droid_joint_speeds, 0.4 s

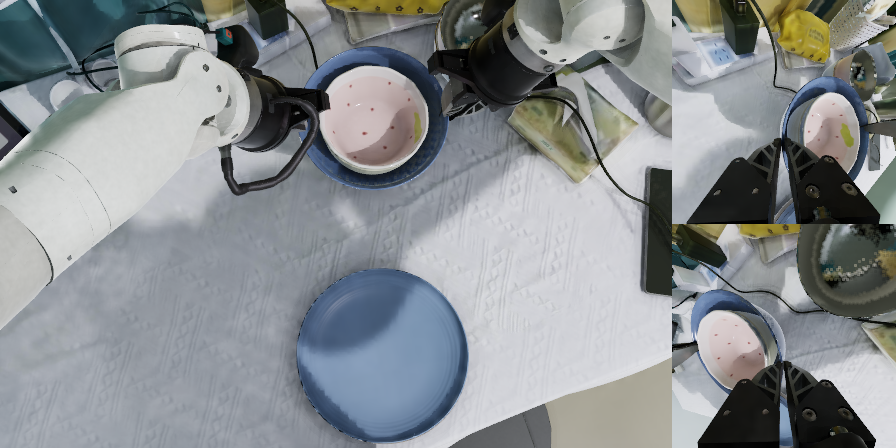R joints -23 -28 14 -89 167 47 -59, 430 -212 137, 5 42 -91, -29 -86 -41, 3. L joints -9 -74 35 -74 -155 36 16, 483 -50 131, 8 -47 -88, -30 -85 43, 4. Camera 169 25 965, 22 -9 -97, -36 -93 0

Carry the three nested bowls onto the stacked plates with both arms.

[-0.02, 0.12, 0.00, -0.24, 0.02, -0.09, -0.01, 1.00, -0.11, 0.15, 0.02, -0.36, -0.09, -0.18, 0.15, 1.00]
